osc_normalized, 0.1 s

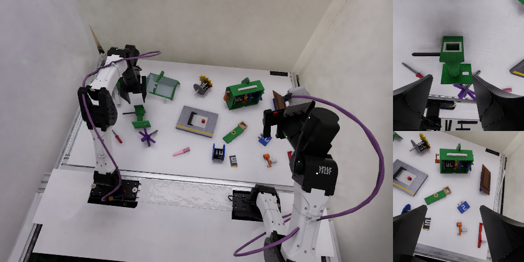R 215 -288 362, 91 18 -37, 25 -95 16, 88. L 403 282 113, 4 1 -100, 23 -97 0, 67. Camera -161 -50 922, 47 3 -88, 10 -99 2

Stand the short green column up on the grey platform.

[0.000, 0.000, 0.000, 0.000, 0.000, 0.000, -1.00, 0.005, 0.001, -0.023, 0.000, -0.007, 0.000, -0.52]
